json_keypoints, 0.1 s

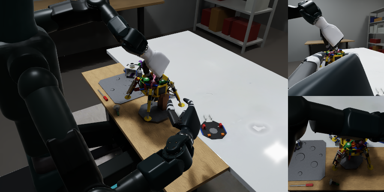R 400 -297 261, 31 94 16, 95 -31 -2, 43, tips -28 48 215, -21 106 209, -28 67 143, -46 80 131, -69 90 130. L 459 -61 201, 18 33 -93, 74 -66 -10, 4, tips 10 82 216, 3 109 212, 16 74 153, 34 84 140, 58 94 142. Camera -34 -789 747, 42 69 -58, 85 -52 -1
{"right": {"points": [362.9, -409.4, 242.2, 370.4, -287.2, 262.2, 430.1, -306.8, 260.6], "thumb": [-27.7, 48.5, 215.1], "index": [-21.0, 106.1, 208.6], "middle": [-28.0, 66.8, 143.3], "ring": [-45.8, 79.9, 130.8], "little": [-69.2, 89.6, 130.0]}, "left": {"points": [437.8, -100.8, 312.6, 467.9, -68.6, 200.3, 450.0, -52.7, 202.7], "thumb": [9.7, 82.0, 215.7], "index": [3.0, 108.6, 212.0], "middle": [15.7, 73.5, 152.9], "ring": [34.2, 84.2, 140.5], "little": [58.2, 94.2, 142.2]}}

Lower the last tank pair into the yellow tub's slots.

{"right": {"points": [362.9, -409.4, 242.2, 367.5, -286.2, 262.3, 433.1, -307.8, 260.6], "thumb": [-27.8, 49.2, 215.0], "middle": [-27.9, 66.8, 143.1]}, "left": {"points": [440.0, -97.6, 317.0, 467.2, -65.4, 204.2, 452.3, -52.2, 206.1], "thumb": [9.6, 81.8, 215.8]}}
